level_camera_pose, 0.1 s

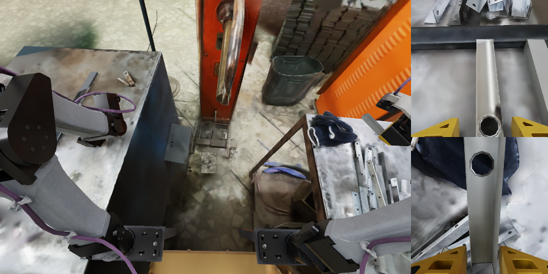R 504 430 224, -10 98 17, 81 -2 59, 19. L -429 527 282, -88 46 12, 14 0 99, 31. Camera 539, -1 89 45, 100 1 0
R626607306490598517581498559019 L393632321412546512514500599031

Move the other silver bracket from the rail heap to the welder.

R616604308488596525580495559012 L395631321411545512513500599032
